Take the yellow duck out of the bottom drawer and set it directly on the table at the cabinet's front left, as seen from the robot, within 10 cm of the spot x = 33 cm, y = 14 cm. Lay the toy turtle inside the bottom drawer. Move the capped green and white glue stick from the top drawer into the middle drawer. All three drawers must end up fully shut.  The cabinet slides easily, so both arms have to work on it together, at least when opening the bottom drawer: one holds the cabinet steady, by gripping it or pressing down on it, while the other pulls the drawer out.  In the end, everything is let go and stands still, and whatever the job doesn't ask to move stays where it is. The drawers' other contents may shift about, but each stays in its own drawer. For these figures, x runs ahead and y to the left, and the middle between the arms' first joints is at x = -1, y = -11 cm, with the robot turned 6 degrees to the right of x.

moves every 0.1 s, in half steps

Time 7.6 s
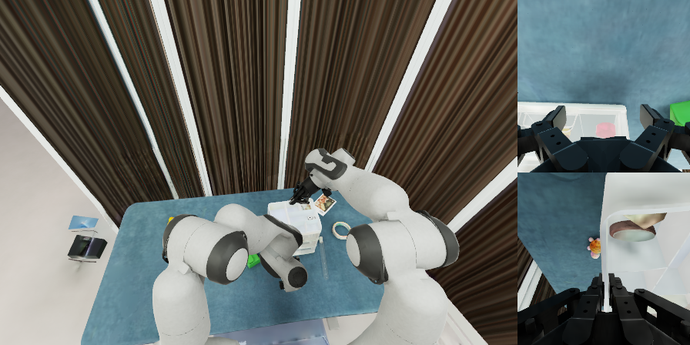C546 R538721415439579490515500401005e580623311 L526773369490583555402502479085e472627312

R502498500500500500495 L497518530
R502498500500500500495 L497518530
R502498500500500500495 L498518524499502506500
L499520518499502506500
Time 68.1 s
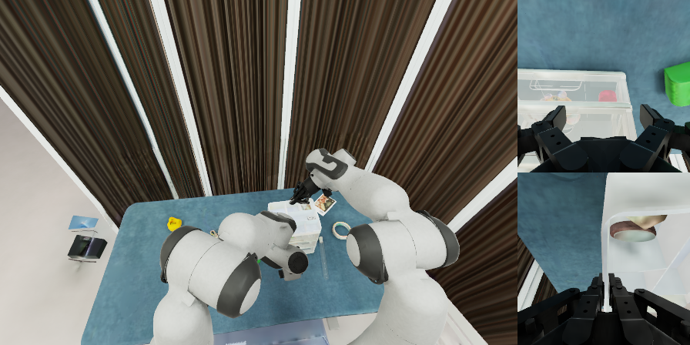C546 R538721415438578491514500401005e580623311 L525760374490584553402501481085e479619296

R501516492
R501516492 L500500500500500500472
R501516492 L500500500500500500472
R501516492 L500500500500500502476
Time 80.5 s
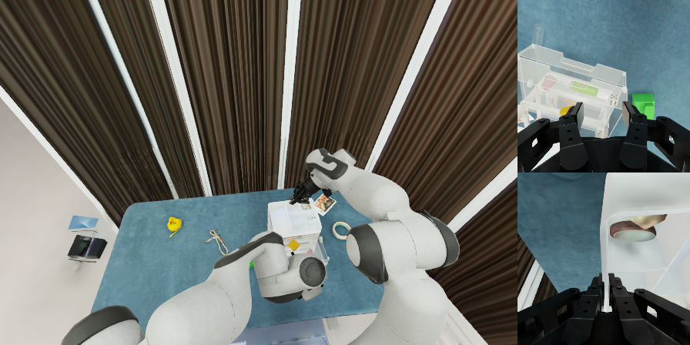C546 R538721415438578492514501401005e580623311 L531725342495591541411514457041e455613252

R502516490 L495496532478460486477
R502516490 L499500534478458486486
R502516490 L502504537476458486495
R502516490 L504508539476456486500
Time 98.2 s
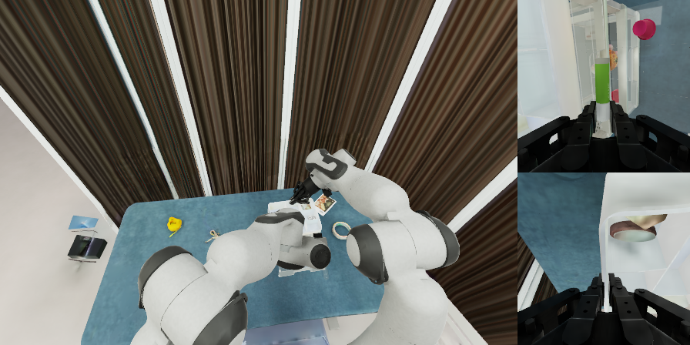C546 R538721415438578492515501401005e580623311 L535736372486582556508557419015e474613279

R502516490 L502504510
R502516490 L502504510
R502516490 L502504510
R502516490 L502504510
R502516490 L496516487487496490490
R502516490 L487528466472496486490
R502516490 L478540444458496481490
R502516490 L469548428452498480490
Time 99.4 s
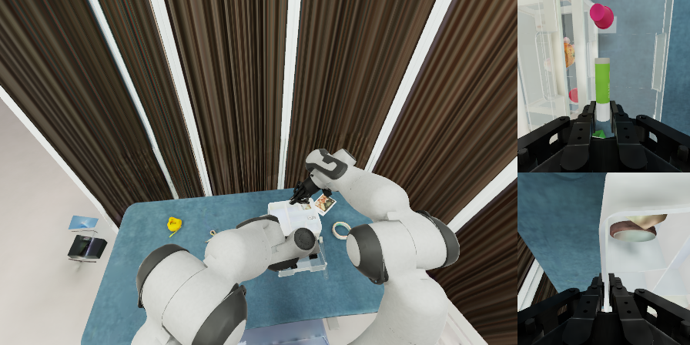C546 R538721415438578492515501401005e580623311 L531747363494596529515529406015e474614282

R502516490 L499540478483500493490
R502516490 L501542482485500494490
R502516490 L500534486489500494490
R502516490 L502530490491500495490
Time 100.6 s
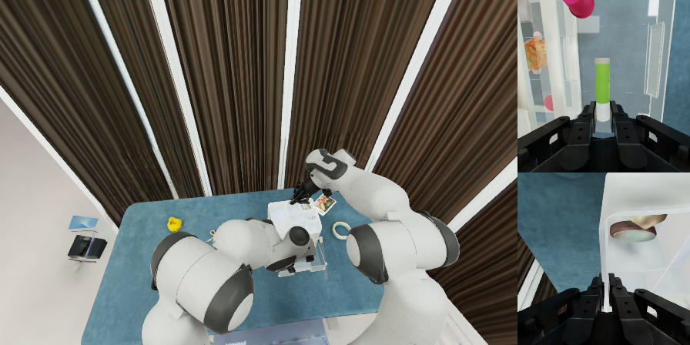C546 R538721415438578492515501401005e580623311 L531758361495598518516519403015e476617291

R502516490 L505502497
R502516490 L505500497
R502516490 L503500496499500496514
R502516490 L503500496499498496514
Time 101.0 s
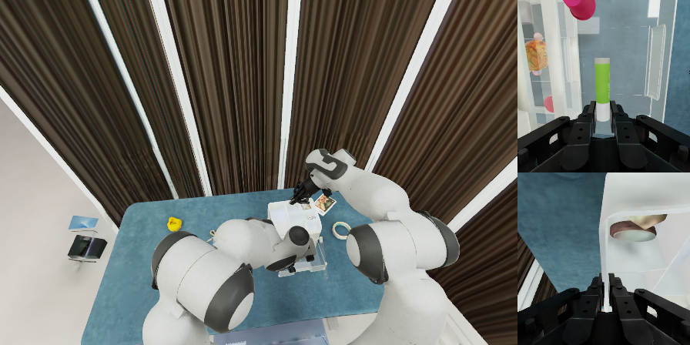C546 R538721415438578492515501401005e580623311 L531758361496598518516518403019e476617291

R502516490 L501502494498500498514
R502516490 L499502494498500498506
R502516490 L497502493
R502516490 L497502493
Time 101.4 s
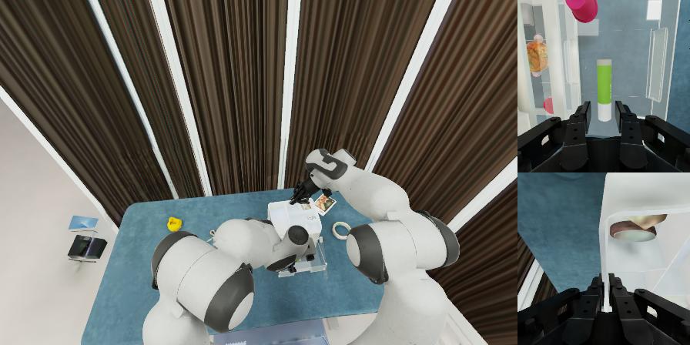C546 R538721415438578492515501401005e580623311 L532758361498598517517518403029e476617291

R502516490 L497502495
R502516490 L497502495
R502516490 L497500495
R502516490 L496500497
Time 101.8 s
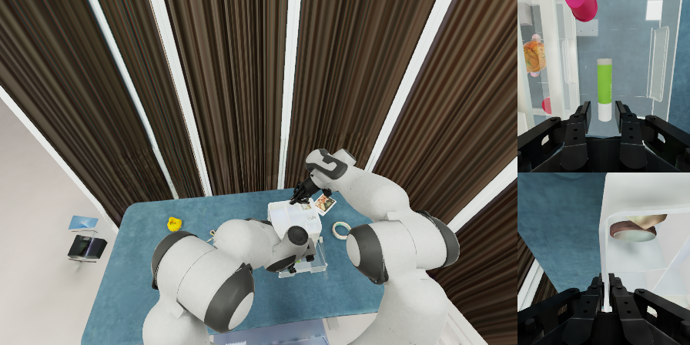C546 R538721415438578492515501401005e580623311 L532758360498598517516517403029e476617291

R502516490
R502516490
R502516490
R502516490
R502516490
R502516490
R502516490
R502516490
R502516490
R502516490
R502516490
R502516490 L499468494
R502516490 L502438488504500501500
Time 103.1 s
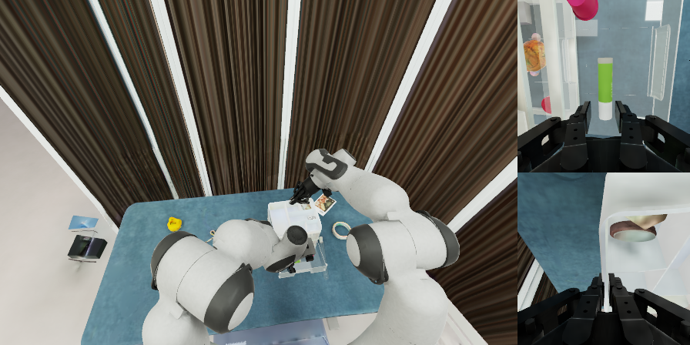C546 R538721415438578492515501401005e580623311 L532757360499599517517517403029e476616289

R502516490 L503410482506500503500
R502516490 L500392476507500505500
R502516490 L508404451511500510500
R502516490 L517424430514502514500
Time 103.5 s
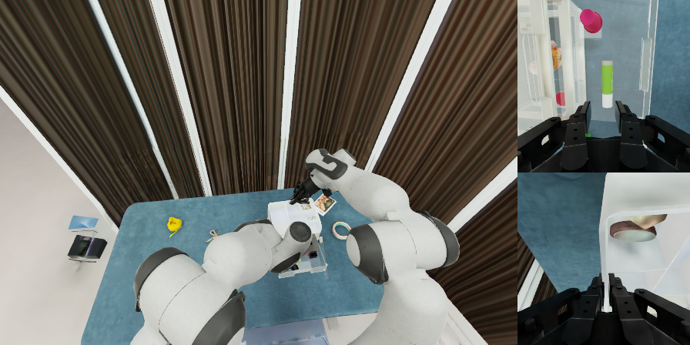C546 R538721415438578492515501401005e580623311 L533745358498598521516521403029e473613278

R502516490 L517454432512500514500
R502516490 L524474423512498514500
R502516490 L526486421514496516500
R502516490 L522490435514496516500
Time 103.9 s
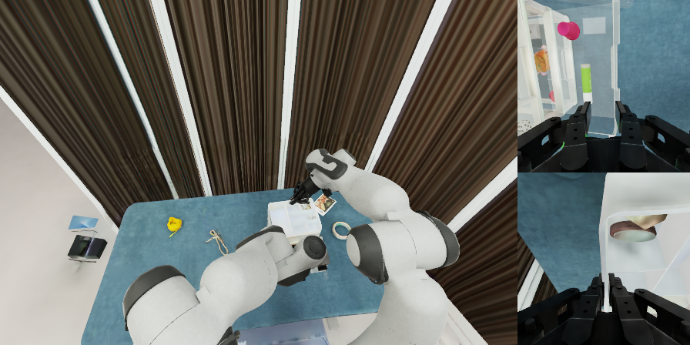C546 R538721415438578492515501401005e580623311 L537741347493596525513526404029e472612268

R502516490 L527500433518498517500
R502516490 L529506430519498519500
R502516490 L522506447516496515500
R502516490 L516530464514496512500
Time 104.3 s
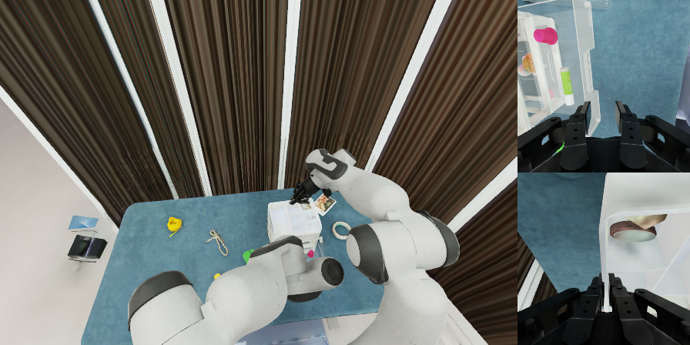C546 R538721415438578492515501401005e580623311 L541742337486594531510533406029e474612265

R502516490 L509554483513496510500
R502516490 L504572501511496508500
R502516490 L504584511505496507500
R502516490 L508566528502494502500
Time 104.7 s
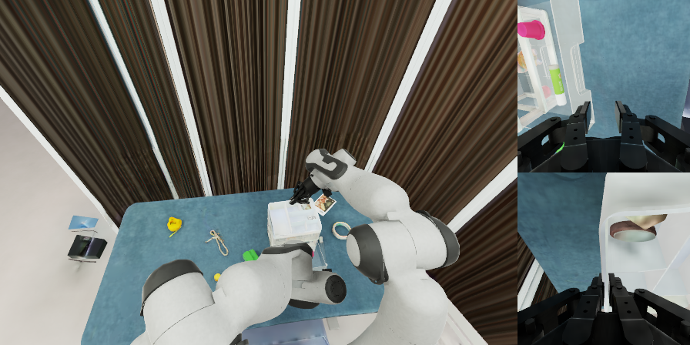C546 R538721415438578492515501401005e580623311 L539750335481591537508539408029e476613271

R502516490 L516544543
R502516490 L518522566505496497500
R502516490 L518510582510498498500
R502516490 L511506597518500499500
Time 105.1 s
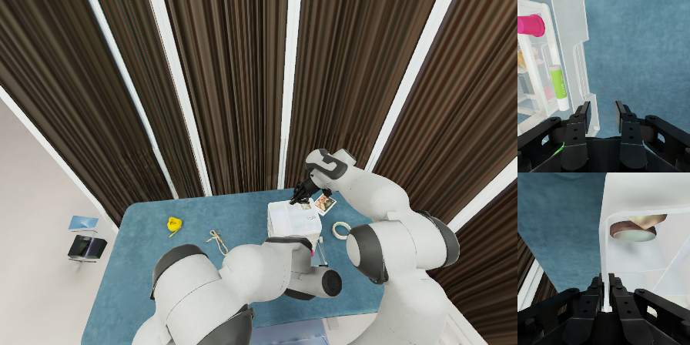C546 R538721415438578492515501401005e580623311 L537753343480590539507541409029e478614279

R502516490 L508508604524500500500
R502516490 L512508581520498501500
R502516490 L511508583520498501500
R502516490 L511508585522498501500
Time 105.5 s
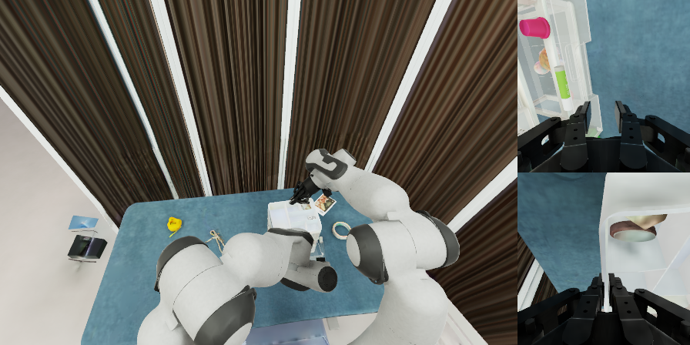C546 R538721415438578492515501401005e580623311 L536754353480586547505548413029e478615285

R502516490 L510506580522498501500
R502516490 L510506578520498501500
R502516490 L511506573518498501500
R502516490 L512506567516498500500
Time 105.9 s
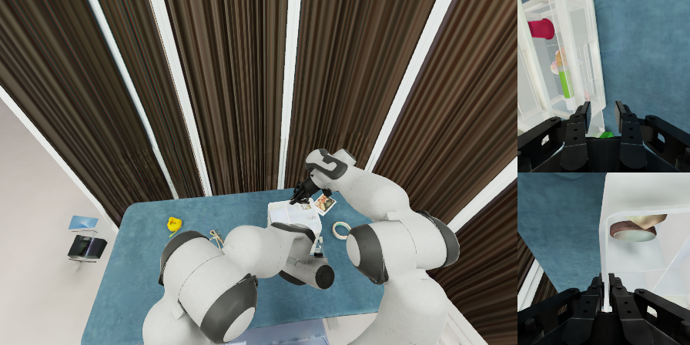C546 R538721415438578492515501401005e580623311 L535754361480583553504554416029e479617290

R502516490 L513504561516496499500
R502516490 L515504549514496498500
R502516490 L515504545510496498500
R502516490 L516504543508498499500
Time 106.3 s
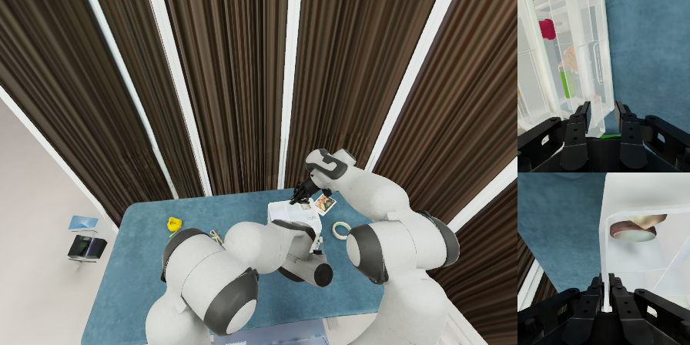C546 R538721415438578492515501401005e580623311 L534754365480581555504557418029e479618292

R502516490 L516502541508498499500
R502516490 L514504543508498499500
R502516490 L513504545508498499500
R502516490 L511504544508498499500
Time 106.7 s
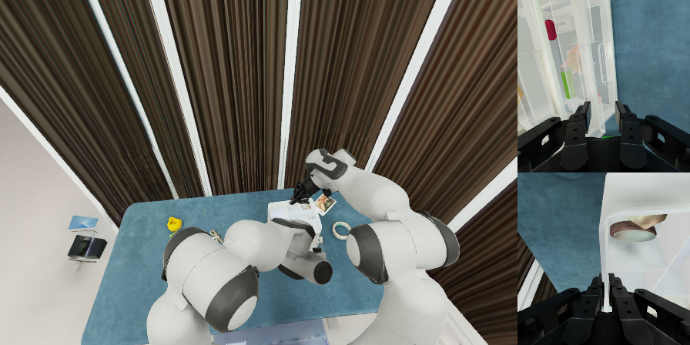C546 R538721415438578492515501401005e580623311 L534754367480581555504557418029e479618293

R502516490 L512504540508498499500
R502516490 L513504534506498499500
R502516490 L513504530506498499500
R502516490 L514504528506498499500
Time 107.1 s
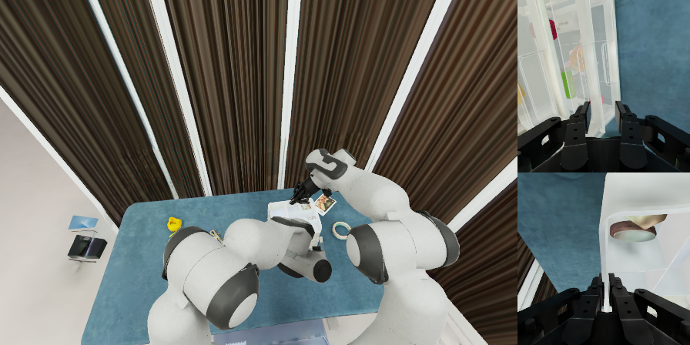C546 R538721415438578492515501401005e580623311 L534754368480581555504557418029e479618294

R502516490 L514504526506498499500
R502516490 L514504526506498499500
R502516490 L513504522506498499500
R502516490 L510504516
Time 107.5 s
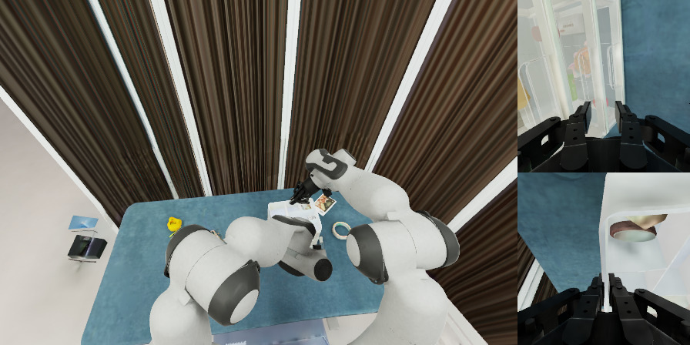C546 R538721415438578492515501401005e580623311 L535754371480580557505559419029e479619296

R502516490 L507504509
R502516490 L505502505
R502516490 L504500503
R502516490 L504498503
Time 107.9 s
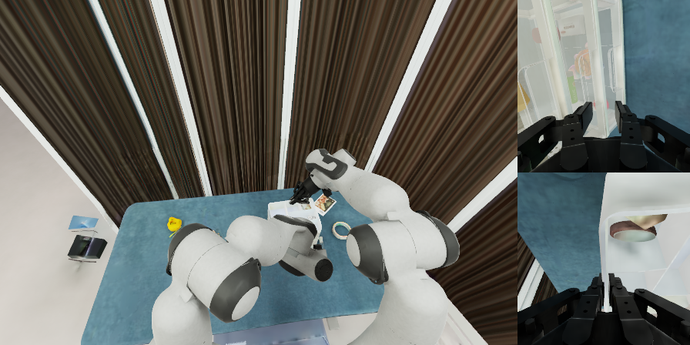C546 R538721415438578492515501401005e580623311 L536755371479579557505559420029e480620297

R502516490 L502496502
R502516490 L502496502
R502516490 L501496504
R502516490 L501496504
R501512492 L504488488
R501506494 L506480473
R501502496 L508466459494500497500
R500496498 L508452447487500494500
R500496498496500497535 L504436438479500491500
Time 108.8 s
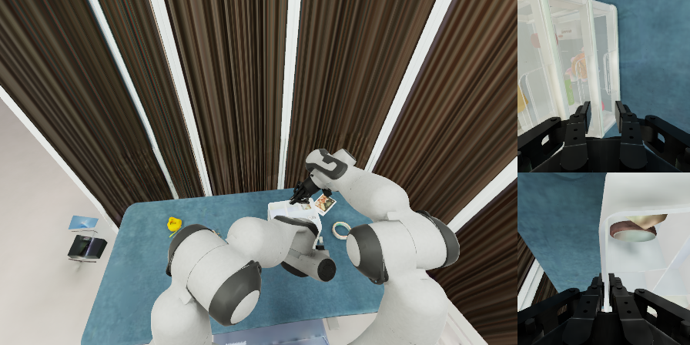C546 R538722415438578492515501401006e580623311 L538753368480582554508556418029e480619294

R500496498496500497535 L498426435476502486500
R500496498496500497533 L490420436474502486500
R500492500498500498524 L482420434474502484500
R500486502498500498515 L480424434474504484500
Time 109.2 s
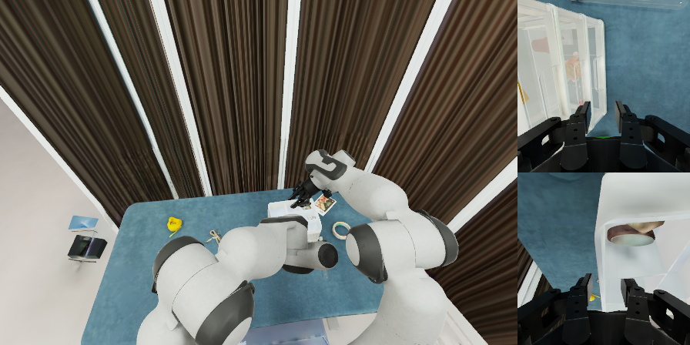C546 R538723414439578491515500401037e580623311 L541745362486590541513542410029e477615284

R500484502498500498506 L482426434474504484500
R516460504 L484428437476504482500
R531436507 L487430437476504482500
R542420504 L484446449486504488500
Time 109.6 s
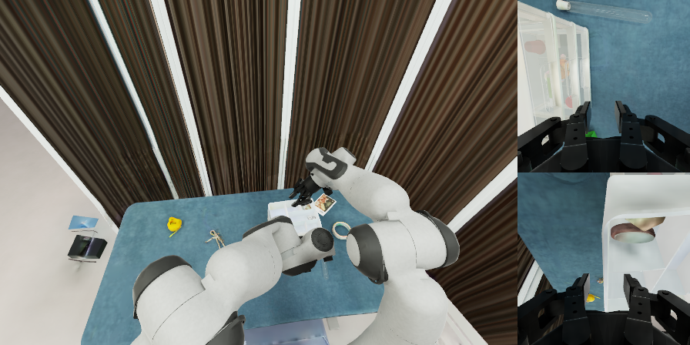C546 R540720416440579491516501401040e581623311 L542736355494596527516528405029e474612272

R548418503 L480464462493504493500
R545428499 L480480473
R531450497 L479490477
R523462495 L481492479
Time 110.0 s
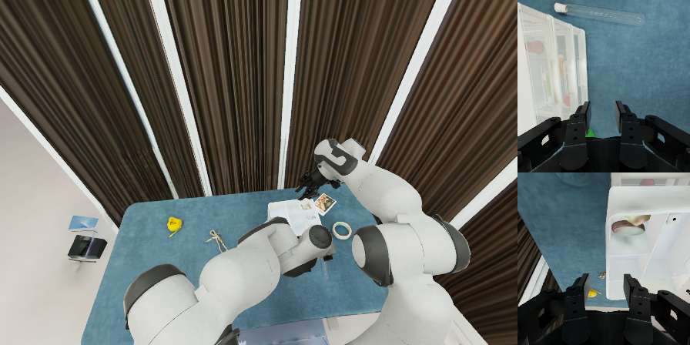C546 R545710417440579492515502401040e583621308 L541734354495597526516526405029e472612268

R519470495 L483492479
R519470495 L486488484
R521470495 L490488488
R521470495 L495488495
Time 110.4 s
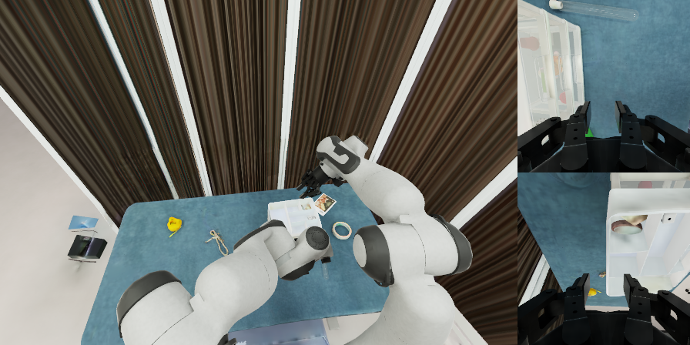C546 R547708417440579492516501401040e583621308 L539733351495597525515525404029e471612265

R519470493 L498494500
R519470493
R517470493 L506504503
R515476494 L506506503
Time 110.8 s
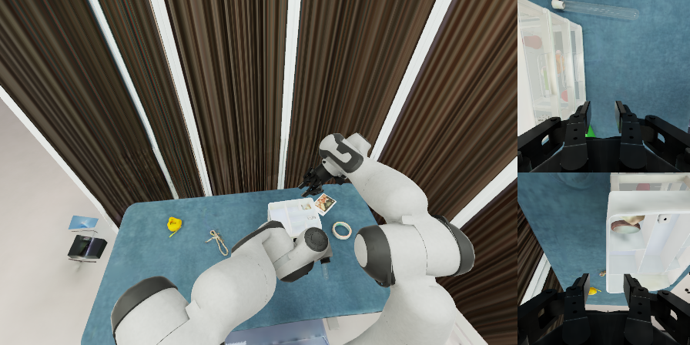C546 R549705418440579492515501401040e584621307 L538732351496596526515526405029e470612263

R511482494 L506506503
R509486491 L506506503
R507488491 L506506503
R507488491 L506506503
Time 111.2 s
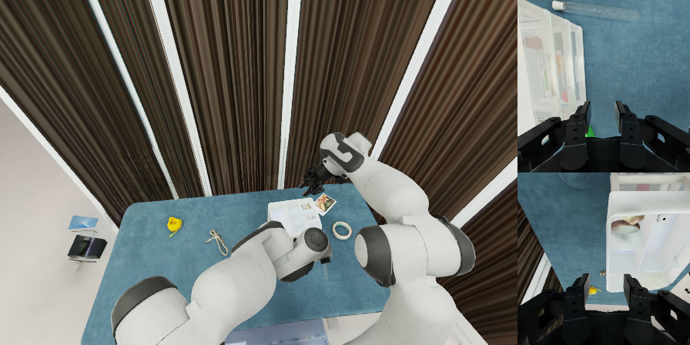C546 R549704418440579492515501401040e584621307 L539732351496596526515526405029e470612263

R507488491 L504506503
R507490493 L504504503
R505492497 L504502503
R502496498 L503498505
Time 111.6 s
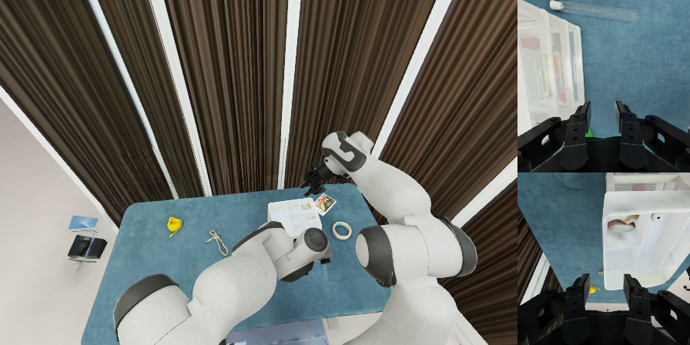C546 R550703417439579490515500401040e584621307 L539733351496597525515526404029e470612264

L503496505
L503496505
L501496504
hold
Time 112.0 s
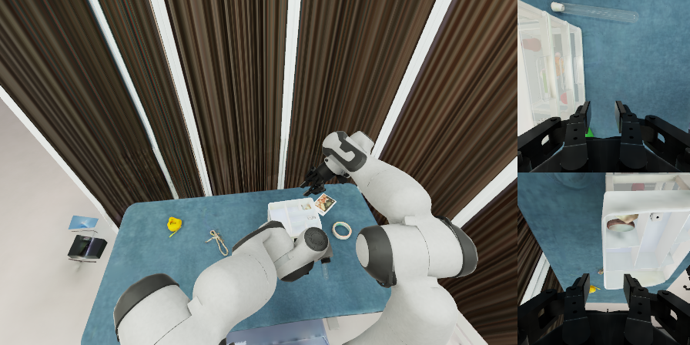C546 R550703417439579490515499401040e584621307 L539732351497597526515526405029e470612264

hold
hold
hold
hold
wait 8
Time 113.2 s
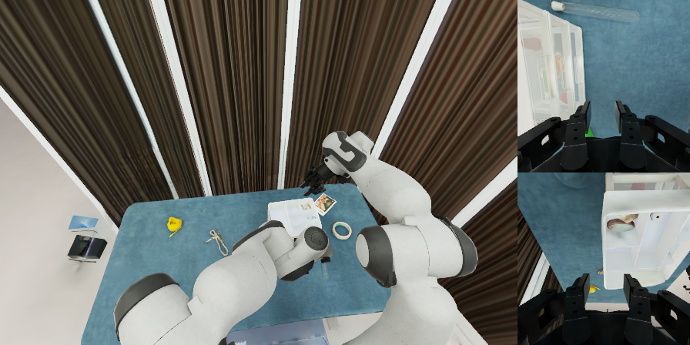C546 R550703417439579490515499401040e584621307 L539732351496597525515526405029e470612264

hold
hold
hold
hold
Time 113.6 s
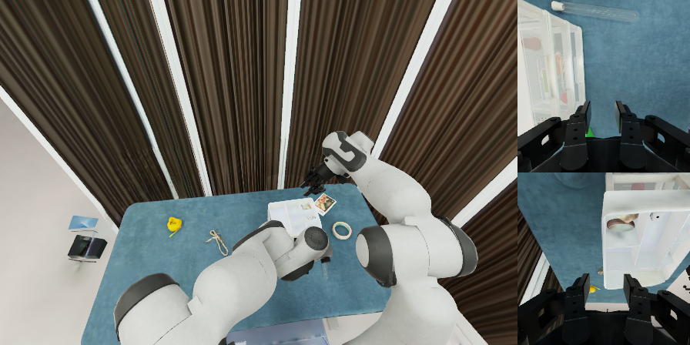C546 R550703417439579490515499401040e584621307 L539732351496597525515526405029e470612264

done
